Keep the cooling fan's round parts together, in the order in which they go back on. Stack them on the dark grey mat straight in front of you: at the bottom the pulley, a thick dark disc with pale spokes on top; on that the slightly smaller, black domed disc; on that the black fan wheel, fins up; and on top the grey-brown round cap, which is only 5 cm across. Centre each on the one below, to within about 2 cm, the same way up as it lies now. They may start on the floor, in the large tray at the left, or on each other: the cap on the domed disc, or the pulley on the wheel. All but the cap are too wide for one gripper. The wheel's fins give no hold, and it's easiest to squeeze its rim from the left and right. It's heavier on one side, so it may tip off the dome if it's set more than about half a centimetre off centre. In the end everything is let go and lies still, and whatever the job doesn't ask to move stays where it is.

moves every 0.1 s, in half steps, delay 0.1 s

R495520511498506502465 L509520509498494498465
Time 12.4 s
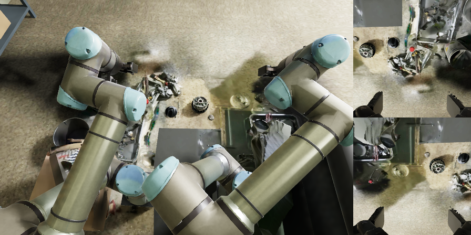C564 R597661366504587548400501507087 L451662373502588548400499507087

R491542521497512504465 L521538520496490497465
R485578540491522509466 L537570536491480493466
R482596551489526511482 L546588545489476491480
R476620563488532516500 L555610556486468488495
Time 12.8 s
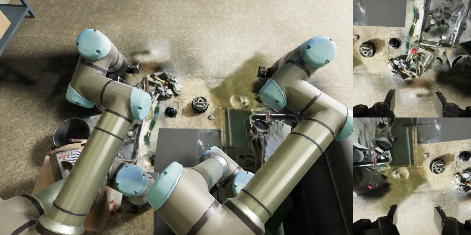C564 R595670371505589545401498516053 L455670377501589545400502498055

R474628568488536516500 L560618559486466488500
R472636570486538516500 L564624563484464486500
R474634570486538516500 L566626560484466486500
R472634570486538516500 L564624561484466486500
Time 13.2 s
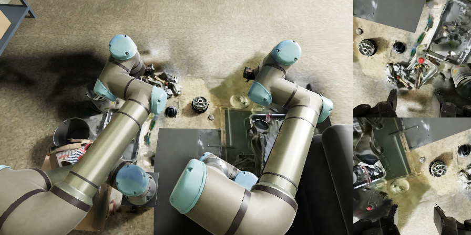C564 R590693383505593537408491538052 L466691388500593537403510477052

R472634570486538516500 L564624561484466488500
R472634570486538516500 L564624561484466488500
R472634568486536516500 L566626560484466488500
R472634570486538516500 L564626561484464486500
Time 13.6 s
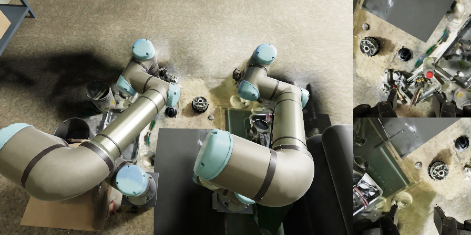C564 R585718396503596527421486559052 L478714399501596528412514455052

R473632572486538516500 L564624563484464486500
R473632572486538516500 L564622563486464486500
R473632572486536516500 L566622562486466488500
R471632572488536516500 L566622562486466488500
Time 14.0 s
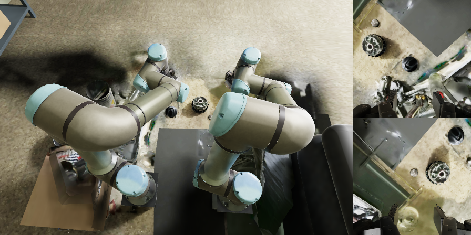C564 R580742408499598518439485578052 L490737410505598519425516435052

R473632572488538516500 L566622562484466486500
R470634570486538516500 L564622563484464486500
R473634572486538516500 L564622563484464486500
R471634572486538516500 L564622563484464488500
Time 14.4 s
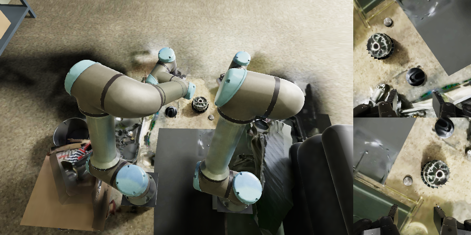C564 R575766421492599510460487591052 L502759421510599511443515419052

R471632572488538516500 L564624563484466488500
R471634572486536516500 L564624563486466488500
R472634570488536516500 L564624563486466486500
R474638564488534514500 L564624561486464486500
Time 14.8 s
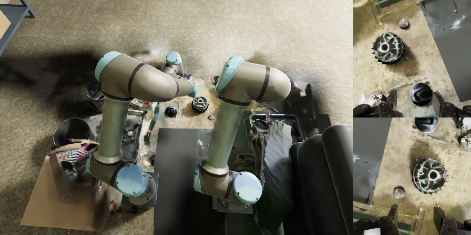C564 R570790434484599505484493598052 L514781432516599505463510408052

R475640558490532513500 L564626561484464486500
R481634545491524511500 L557630555486468488500
R486624534493518509500 L553632552487472490500
R492598519497510504500 L539628539491478493500
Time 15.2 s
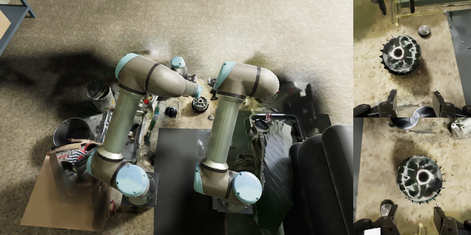C564 R566815444477597502503499600052 L525804443524597500484504401052

R495576511 L530620531493484495500
R498540502 L516596514496492497500
R498518502 L509576509498496496500
L502540502
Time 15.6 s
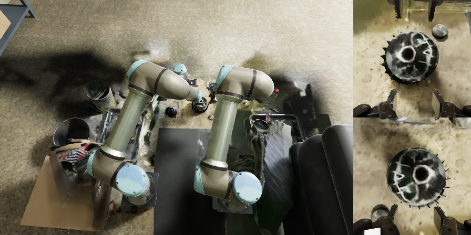C564 R565827446476597501506500600052 L530824448527596498493500400052

L500518502
hold
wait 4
R508520501 L506522501
R514540502 L514542502
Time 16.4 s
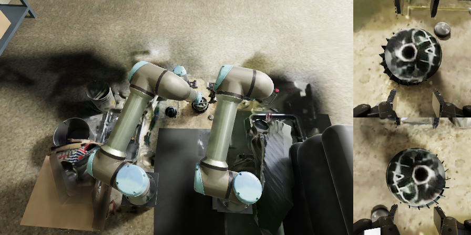C564 R565828446476597502506500600052 L530827448528596498494500400052

R514560502 L514560502
R506564501 L510564501
R500556500 L504556500
R500546500 L504548500
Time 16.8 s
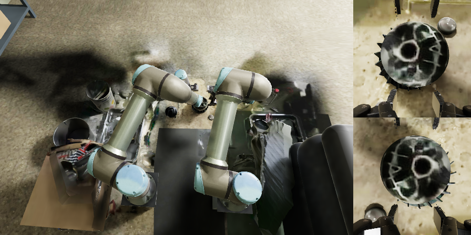C564 R567838446476597502506500600052 L532837448528596498494500400052

R498530500 L504530500
R494522501 L506522501
R492510501 L508508501
R492504501 L510504501
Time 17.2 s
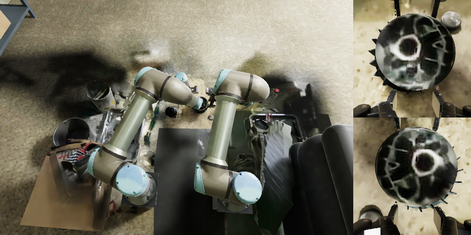C564 R566843446476597502506500600052 L533843448528596498494500400052

R494500501 L510500499
R492498501 L508500499
R492498501 L508500499
R492498501 L508500501
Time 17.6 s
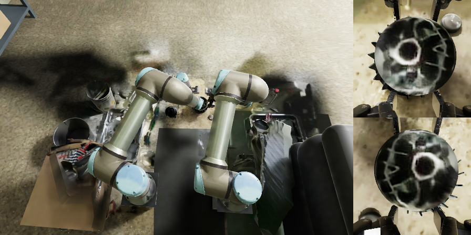C564 R565843446476597501506500600052 L535843448528596498494500400052

R496498500 L506500501
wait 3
L502498500
L502498500500504500500
R496498500 L504496500
R496496500 L504494500
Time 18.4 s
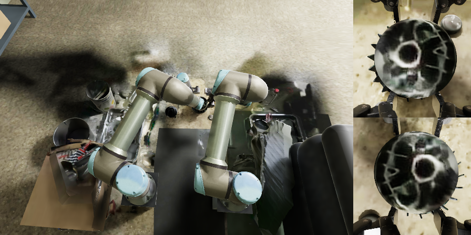C564 R564843446476597502506500600052 L535843448528596498493500400052

R496494500 L506492499
R496490500 L506488499
R496482500 L506480501
R496476500 L506472501
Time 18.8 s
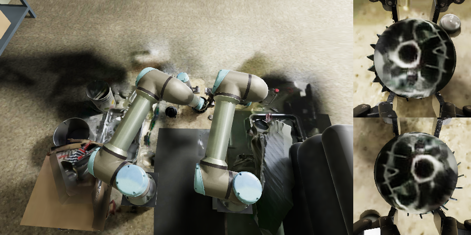C564 R564843446476597501506500600052 L535843448527596498493500400052

R496472500 L506468501
R496472500 L506466501
R496482500 L506476501
R496490502 L506484501
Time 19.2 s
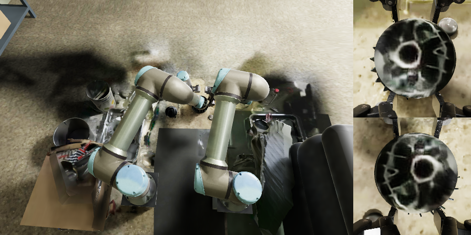C564 R564838446476597502506500600052 L535839448527596498493500400052

R496498500 L506492501
R496498500 L506492501
R496498502 L506492503
R496498502 L506492503
R496498502 L506492501
R496498500 L506492501
R496498500 L506492501
R496498502 L506492501
R496498502 L506492501
R496498502 L506492501
R496498502 L506492503
R492478497 L502474498
R487460490 L497454492
R467462464 L477456464
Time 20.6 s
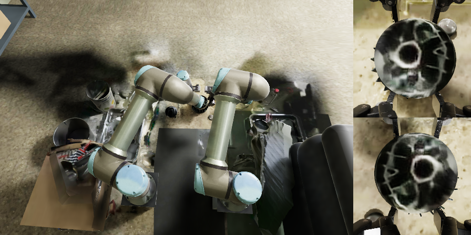C564 R564836446476597501506500600052 L535837447527596498493500400052

R451480444 L461474444
R438496425 L448490426
R440498425 L450492426
R444500418 L454494419
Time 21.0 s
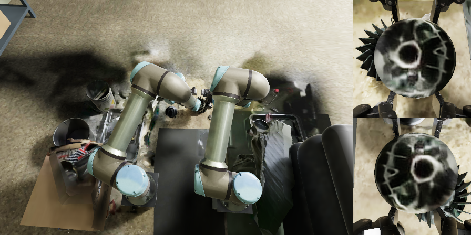C564 R556833435476597501506500600052 L527834437527596497493499400052

R448498418 L458494419
R453498413 L465494414
R457498413 L469494413
R462500408 L475494410
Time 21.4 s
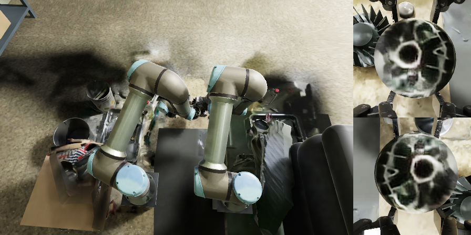C564 R547834419476597501506500600052 L518834421527596497493499400052

R465498410 L475494410
R463498410 L475494410
R461498410 L471494411
R457500413 L469494413
